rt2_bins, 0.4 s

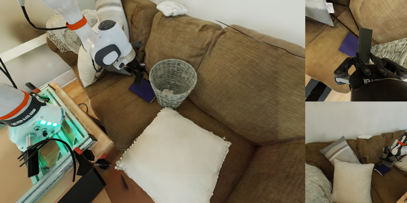R 518 -88 193, 25 0 -97, 55 -82 14, 51. Camera 222 -531 719, 31 39 -87, 65 -75 -10

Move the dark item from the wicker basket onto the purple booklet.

0 129 124 91 129 126 126 226
